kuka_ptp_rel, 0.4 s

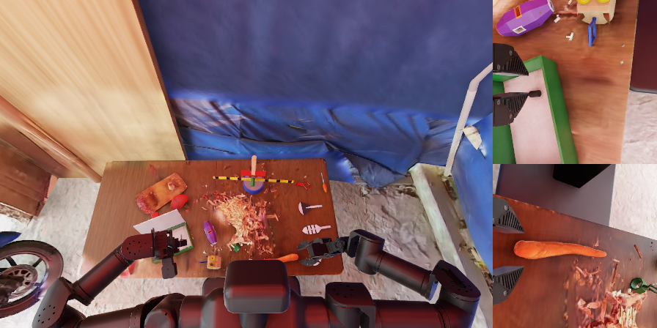R joints -41 -98 82 -136 -19 9 41, 204 -225 55, -8 49 -87, 99 16 0, 44. L joints 70 79 54 -137 -44 -36 -62, 258 320 91, 25 -6 -97, -11 99 -9, 22. Camera 64 8 1268, 45 1 -90, -1 -100 -1

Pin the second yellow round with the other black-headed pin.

R: GRIP(45.4)
L: PTP_REL {A1 0.28, A2 -1.17, A3 -0.54, A4 1.50, A5 -2.76, A6 -0.19, A7 2.73}
L: GRIP(21.8)
